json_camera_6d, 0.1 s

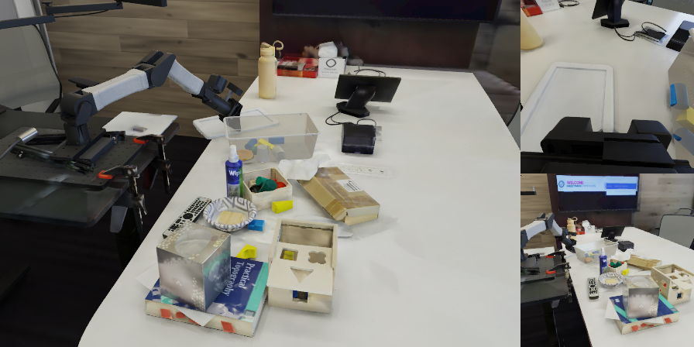R -96 -186 1739, 71 38 60, 44 43 -79, 18. Camera 726, 0 -87 -50
{"arm": {"position": [-0.096, -0.186, 1.739], "rotation": [0.558, -0.818, -0.136, 0.437, 0.430, -0.790], "gripper": 0.018}}

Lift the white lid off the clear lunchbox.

{"arm": {"position": [-0.087, -0.192, 1.738], "rotation": [0.549, -0.820, -0.162, 0.429, 0.443, -0.787], "gripper": 0.000}}
